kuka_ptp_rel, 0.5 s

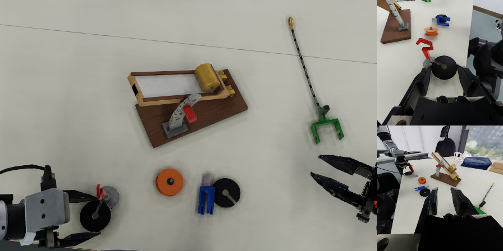R joints -22 -87 64 14 87 -48 66, 229 -194 112, 39 91 -17, 92 -39 0, 24. L joints -61 95 -127 -15 -38 -44 -9, 133 140 29, 24 -78 -58, -96 -29 0, 49. Camera 59 -22 681, 35 4 -94, 12 -99 0

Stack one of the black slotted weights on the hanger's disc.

R: GRIP(25.3)
L: PTP_REL {A1 -1.47, A2 -1.07, A3 1.02, A4 0.38, A5 -2.12, A6 1.68, A7 -1.16}
L: GRIP(38.1)
